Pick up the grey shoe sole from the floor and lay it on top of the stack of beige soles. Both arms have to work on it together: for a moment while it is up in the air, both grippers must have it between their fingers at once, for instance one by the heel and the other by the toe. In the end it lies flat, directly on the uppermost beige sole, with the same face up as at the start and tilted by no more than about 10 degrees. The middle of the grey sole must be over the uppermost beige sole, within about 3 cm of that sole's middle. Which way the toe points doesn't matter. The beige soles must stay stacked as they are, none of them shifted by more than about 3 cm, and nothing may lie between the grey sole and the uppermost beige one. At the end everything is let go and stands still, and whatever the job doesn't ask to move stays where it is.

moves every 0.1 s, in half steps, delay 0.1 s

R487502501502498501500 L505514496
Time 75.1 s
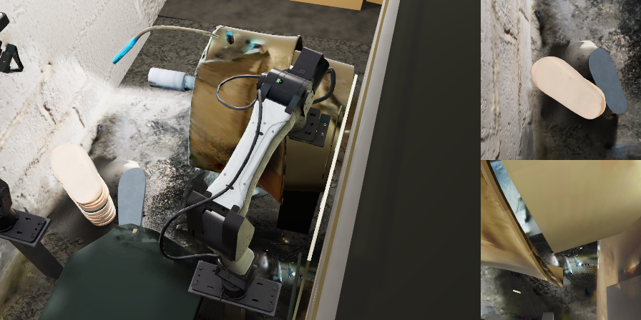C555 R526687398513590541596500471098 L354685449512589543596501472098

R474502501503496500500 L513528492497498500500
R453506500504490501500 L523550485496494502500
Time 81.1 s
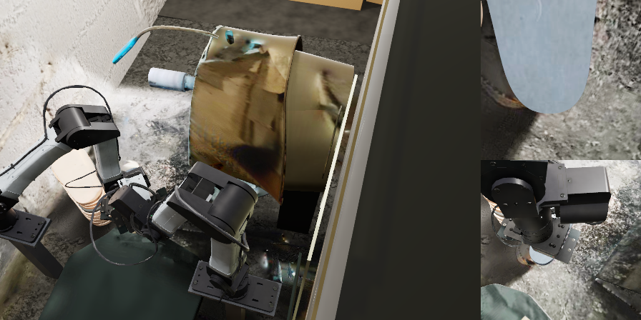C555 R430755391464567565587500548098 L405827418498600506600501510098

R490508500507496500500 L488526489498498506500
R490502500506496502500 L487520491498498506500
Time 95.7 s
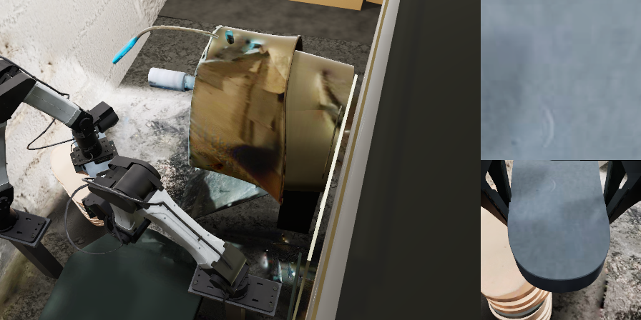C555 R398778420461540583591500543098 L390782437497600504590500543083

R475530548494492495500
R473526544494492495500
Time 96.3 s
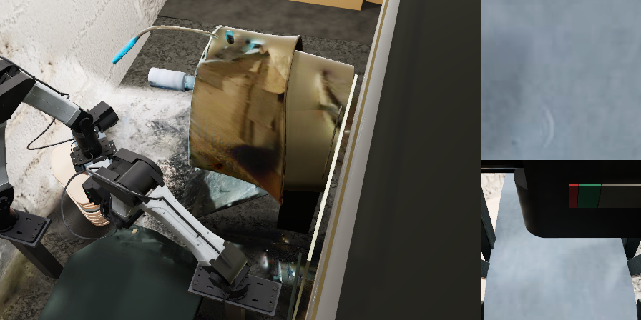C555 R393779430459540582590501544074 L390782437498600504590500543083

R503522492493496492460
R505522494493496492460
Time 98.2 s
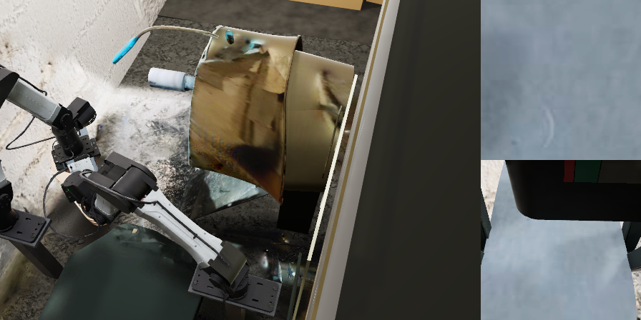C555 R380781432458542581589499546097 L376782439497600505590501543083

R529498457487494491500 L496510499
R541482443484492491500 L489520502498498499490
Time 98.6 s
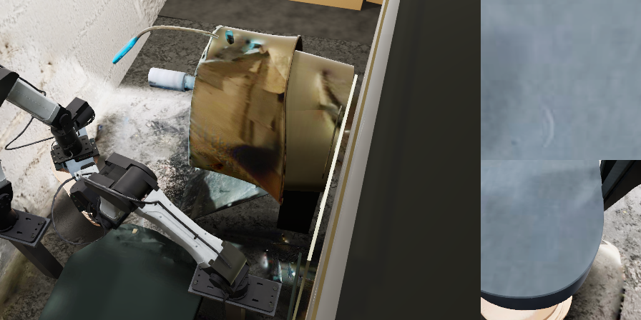C555 R388784424461551577587494548097 L374782440497600506589500545083

R525430456486488505500 L467588501496484499490
R526448457486490502500 L473598500496482499490
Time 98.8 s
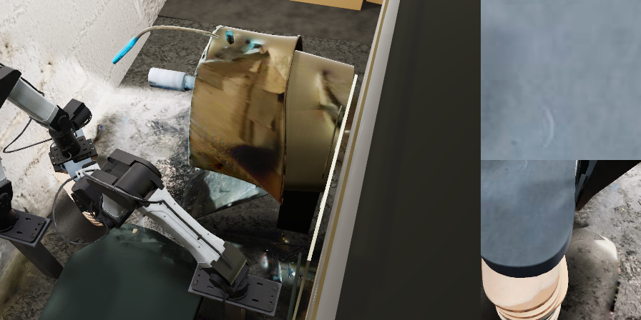C555 R391777421459552575586496551097 L370788440496600504587501549083

R522470467486492499500 L485580504500486497490
R521480471487494498500 L493574510502486497490
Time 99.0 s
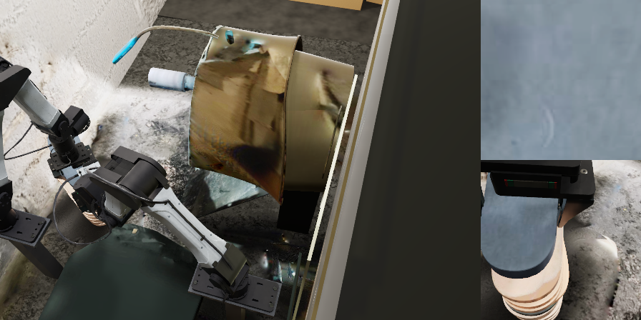C555 R393775419457554573585496552097 L368795439495600502586503552083

R518480476488494499500 L497574510505484496490
R514482481490496500500 L500576507502484497490
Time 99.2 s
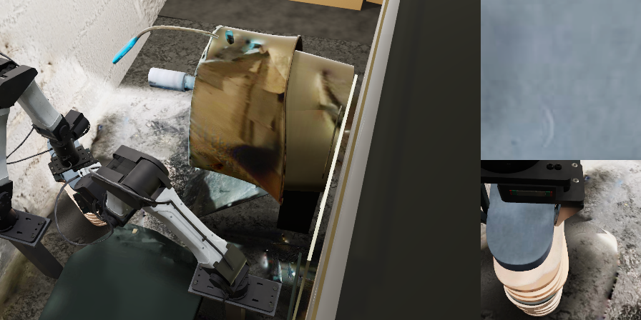C555 R394775417457556571584496554097 L367800440496600503584502554083

R507482488493498502500 L501572506502486497490
R501484491495498504500 L505554514504490495490
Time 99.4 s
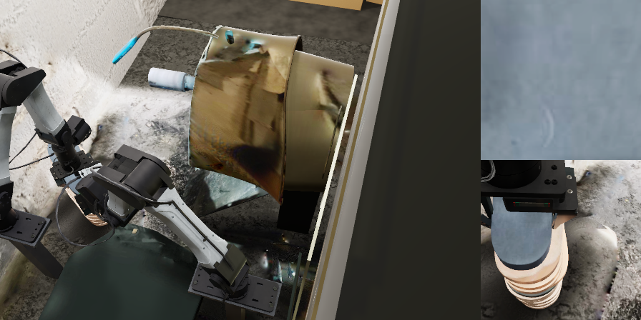C555 R394774417457556571584496554097 L366806439495600501583503556083

R502486494495498504500 L507542515505492496490
R502486494495500504500 L507528510502494497490
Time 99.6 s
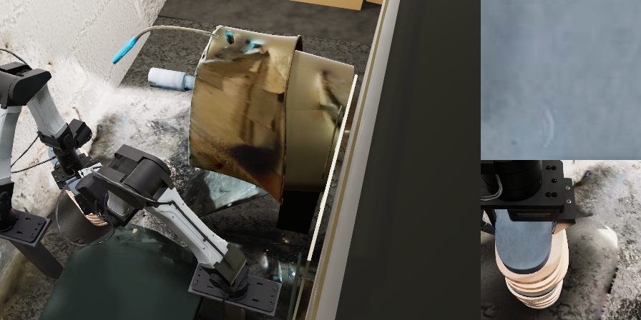C555 R395774416457556570584497554097 L367808440496600503582501557083

R502486494495500504500 L505520504
R502484494495500504500 L502516497498496499516
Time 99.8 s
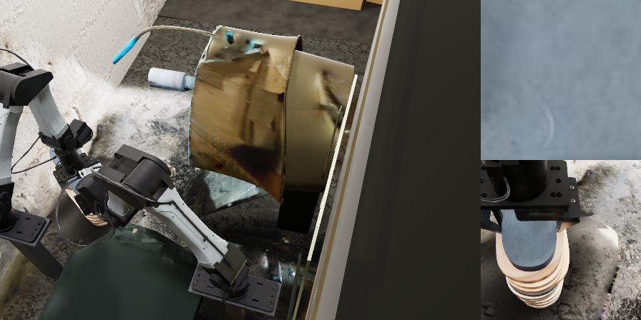C555 R394774416457556570584497554097 L367809441497600505582500557083

R504484495 L500516493496496499517
R504484495 L500516490496496499515
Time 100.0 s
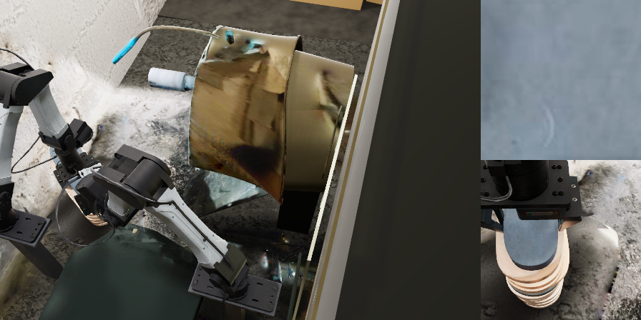C555 R395774416457557570584497554097 L367809442497600505582499557097

R504484495 L500516490496496499500
R502484494 L498516489496496499500
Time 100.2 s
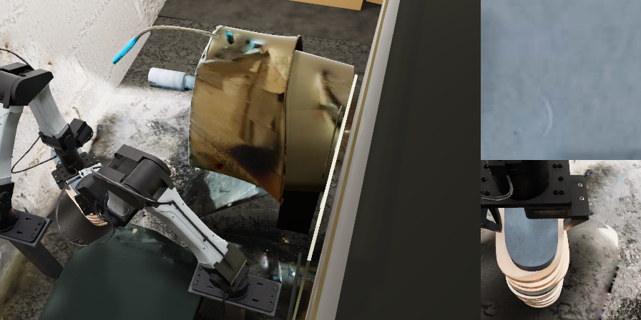C555 R395774416457557570584497554097 L368809442497600506582499557098

R502484494 L499516487496496499500
R501486496 L502500487494496501500
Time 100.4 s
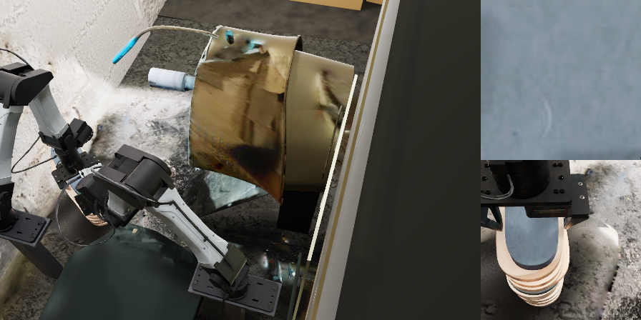C555 R395774416456557570584497554097 L368809442497600506582499557098

R502490497 L504482488493496500500
R502492497 L505452486494496501500
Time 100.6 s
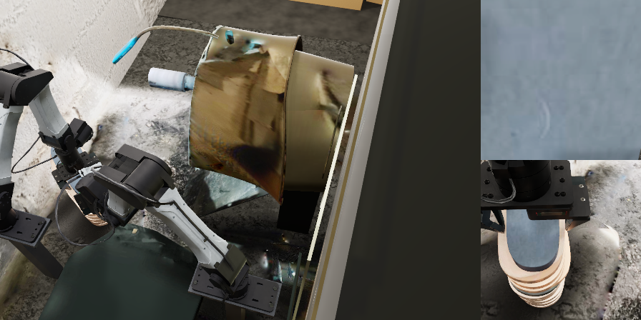C555 R395773416456557570584498554097 L368808442497600505582500558098

R501492496 L507426488
R501492496 L506424482496496499500
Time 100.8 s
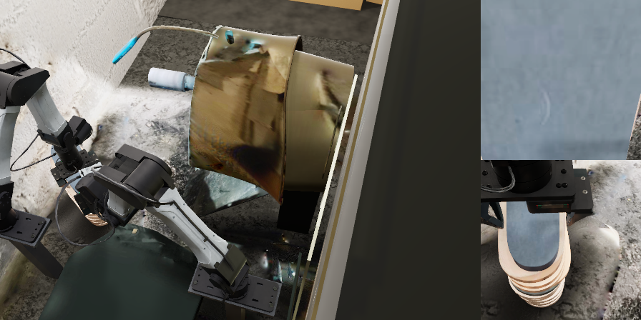C555 R395773416456557570584498555097 L368802444498600507581498558098

R502492497 L503434472492498501500
R502490497 L497448463488498503500
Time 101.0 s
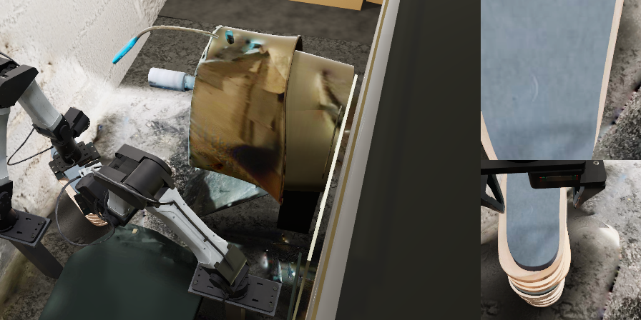C555 R395773416456557570584498554097 L369795445499599510581495558098

R502490497 L495458459485498504500
R502492497 L497464463486498502500
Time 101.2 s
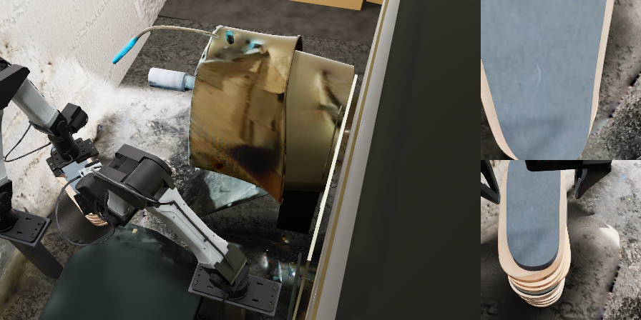C555 R395773416456557570584498554097 L369790444498600509581496558098

R502490497 L498472466488498503500
R502490497 L498484469489498502500
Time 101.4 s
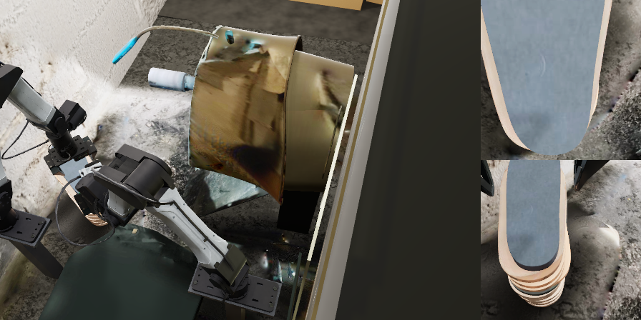C555 R395774416456557570584498554097 L369787443498600508581497558098

R501490496 L498488472489498502500
R501490496 L499490474492498501500
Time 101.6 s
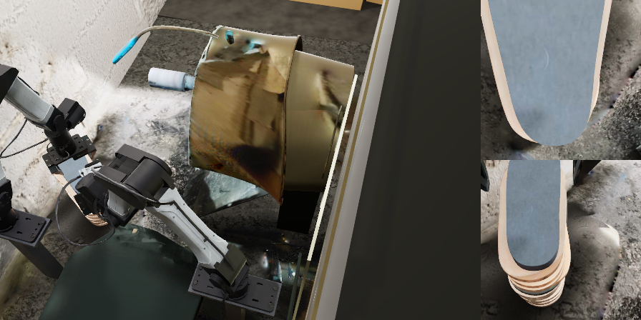C555 R395774416456557570584498554097 L369785442498600507581498558098

R501490498 L499488477492498501500
R501490498 L501488481493498500500
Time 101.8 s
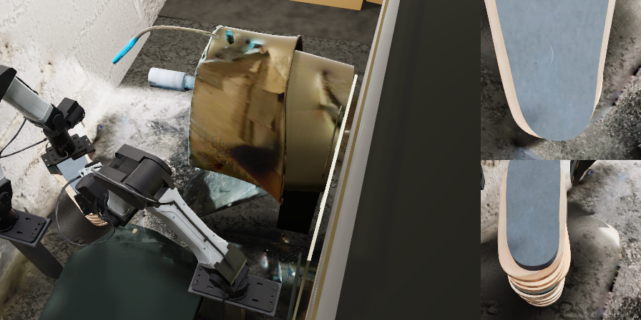C555 R395774416456557570584498554097 L368784441497600507581498558098

R501490498 L501488481493498500500
R500490497 L503490482493498500500
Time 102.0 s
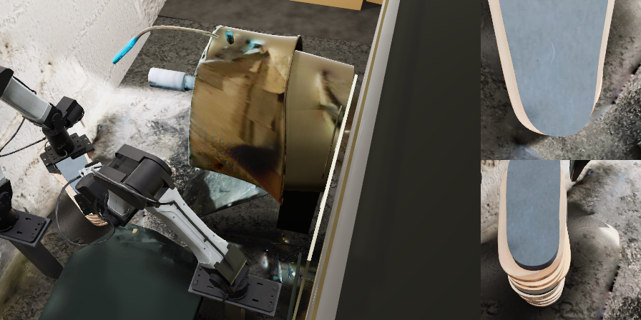C555 R395774416456557570584498554097 L368783441497600506581498558098

R501490498 L503494482494498501500
R500490497 L503498485494498501500
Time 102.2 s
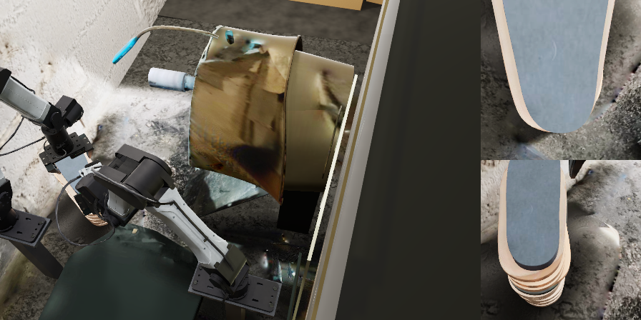C555 R395774416456557570584498555097 L368782441497600506581499558098

R501490498 L503502485494498501500
R502494497 L503504485494498501500
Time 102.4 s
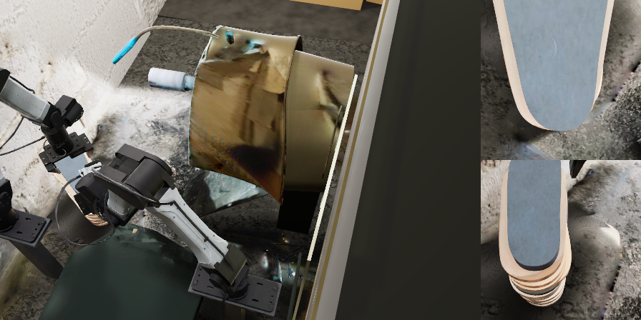C555 R394773416456557569584498555097 L368781441497600506581499558098

R502494497 L504504488494498501500
R502494497 L504504488
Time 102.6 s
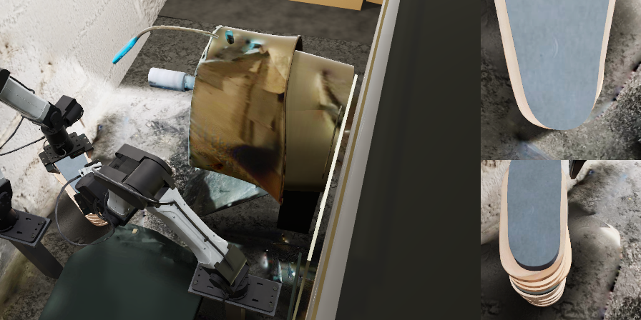C555 R395773416456557569584498555097 L368781440497600506581499558098

R501492498 L503504490
R501492498 L503504490
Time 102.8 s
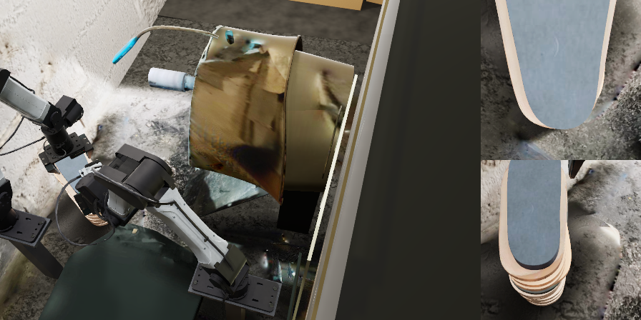C555 R395773416456557569584498555097 L368781440497600506581499558098

R500492497 L504504491
R501492498 L504504491
R501492498 L504504491
R501492498 L504504491
R501492498 L504504491
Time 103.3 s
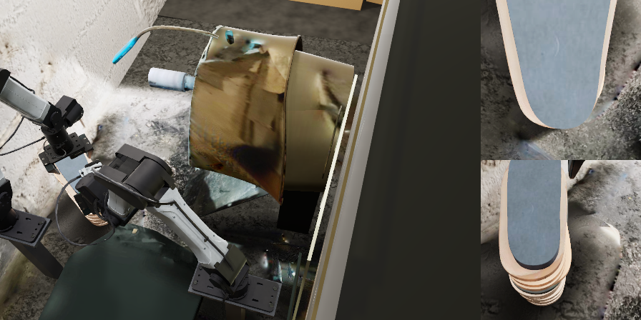C555 R395773416456557569584498555097 L368782440497600505581499558098

R501492498 L503504492
R500494500 L501504496
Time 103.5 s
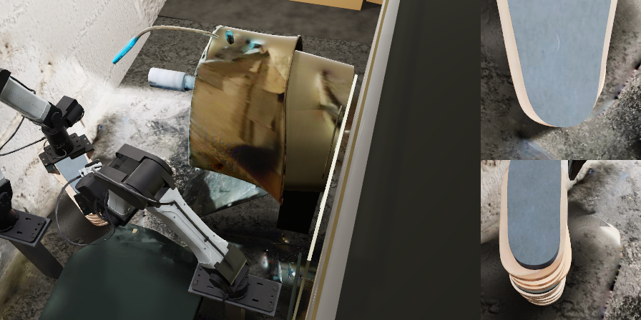C555 R395773416456557569584499555097 L369782439497600505581500558098

L500504497
L501504498
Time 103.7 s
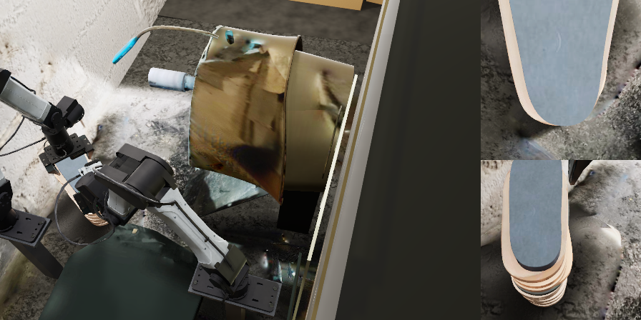C555 R394772416456557569584499555097 L369782439497600504581500559098

hold
hold
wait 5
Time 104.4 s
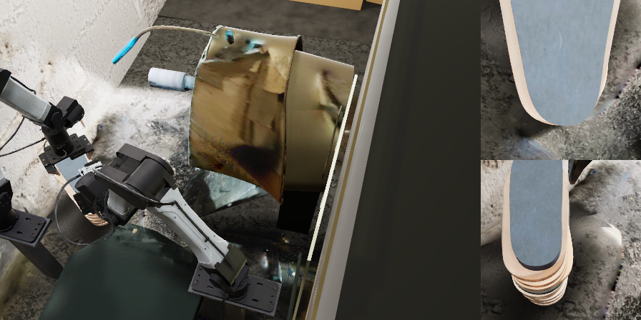C555 R394772416456557569584499555097 L369782439496600504581501559098

hold
hold
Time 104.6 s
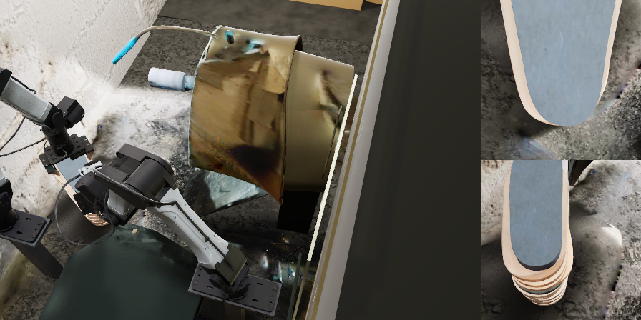C555 R394772416456557569584499555097 L369782439496600504581501559098

hold
hold
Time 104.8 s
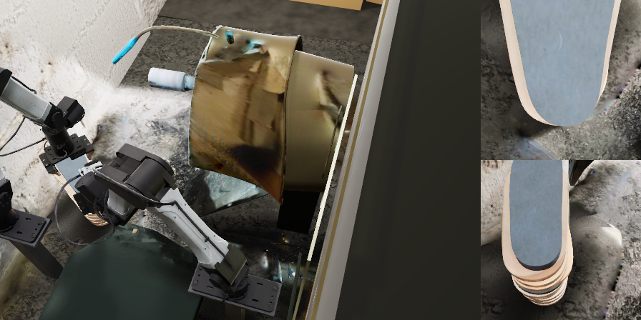C555 R394772416456557569584499555097 L369782439496600504581501559098

hold
hold
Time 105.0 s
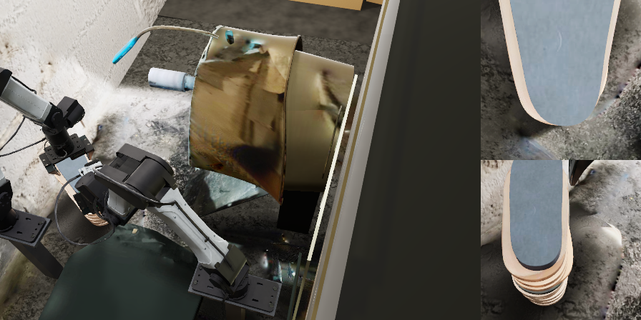C555 R394772416456557569584499555097 L369782439497600504581501559098

hold
hold
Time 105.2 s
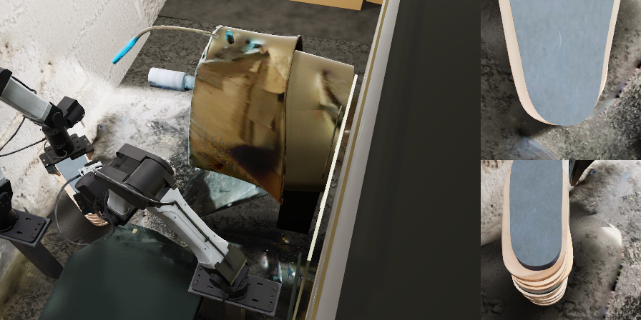C555 R394772416456557569584499555097 L369782439497600504581501559098

hold
hold
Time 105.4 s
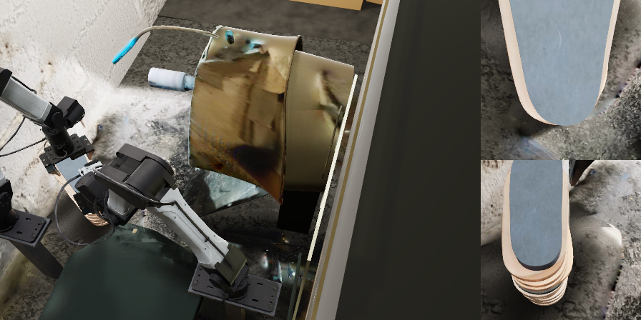C555 R394772416456557569584499555097 L369782439497600504581501559098

hold
hold
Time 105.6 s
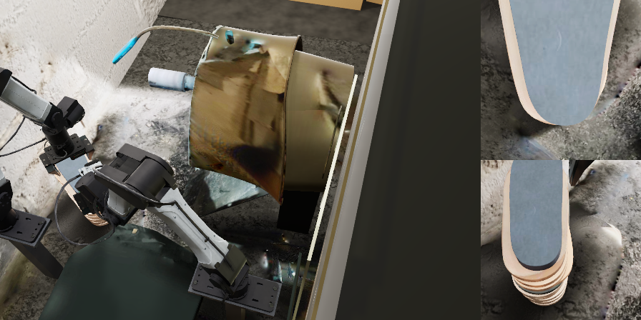C555 R394772416456557569584499555097 L369782439497600504581501559098

hold
hold
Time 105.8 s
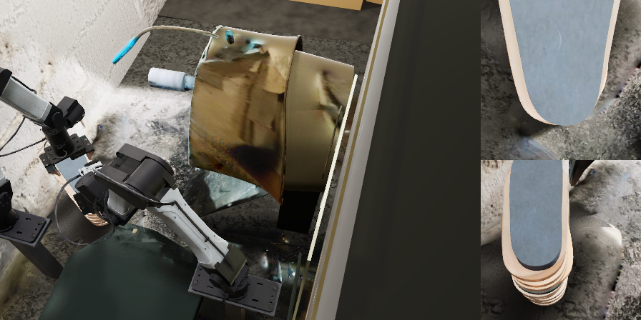C555 R394772416456557569584499555097 L369782439497600504581501559098

done
